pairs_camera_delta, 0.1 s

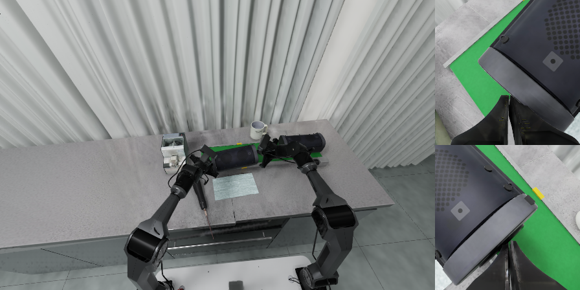R 207 37 863, -48 9 87, 50 -79 36, 0. L -40 87 848, 27 -7 96, 79 58 -18, 0. Camera 827, -3 -67 -74

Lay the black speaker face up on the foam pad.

R: position x=-4 y=+42 z=-19 rotation rx=-2.4 ry=-0.6 rz=+1.4 | L: position x=+30 y=+16 z=-28 rotation rx=+2.8 ry=+4.5 rz=+1.4
